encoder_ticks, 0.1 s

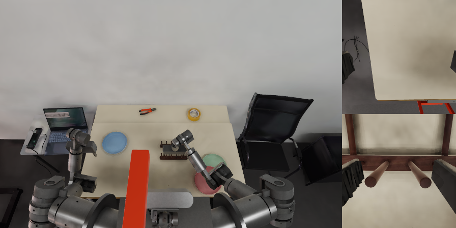R joints 135 -100 -108 -63 -6 105 35, 446 -67 83, 17 0 -99, 0 -100 0, 66. L joints 57 74 -87 -106 -15 142 -22, 407 529 159, -4 -1 -100, 0 -100 1, 96. Camera -131 -3 1478, 56 -3 -83, -1 -100 2
3583,908,816,1335,1979,3239,2447,66,2691,2886,1055,847,1879,3664,1799,96

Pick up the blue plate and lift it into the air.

3588,906,816,1319,1979,3260,2446,66,2691,2886,1055,847,1879,3664,1799,96
